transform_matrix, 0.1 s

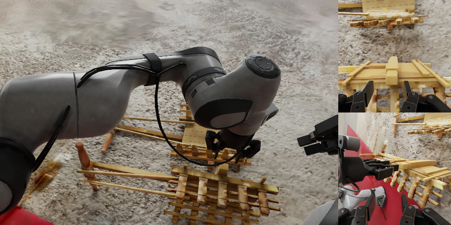R 430 -387 444, -7 80 -59, 19 -57 -80, 46. L 448 -213 327, 12 5 -99, -3 -100 -6, 54. Camera -47 -148 986, 69 14 -71, 20 -98 0
right matrix: 0.979 0.191 -0.071 0.430 0.170 -0.573 0.801 -0.387 0.112 -0.797 -0.594 0.444; gripper: 0.046
left matrix: 0.993 -0.026 0.119 0.448 -0.033 -0.998 0.053 -0.213 0.117 -0.057 -0.991 0.327; gripper: 0.054

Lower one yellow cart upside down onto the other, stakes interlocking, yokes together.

right matrix: 0.979 0.190 -0.072 0.430 0.170 -0.575 0.800 -0.387 0.111 -0.796 -0.595 0.444
left matrix: 0.993 -0.001 0.114 0.456 -0.007 -0.998 0.058 -0.216 0.114 -0.058 -0.992 0.295; gripper: 0.062
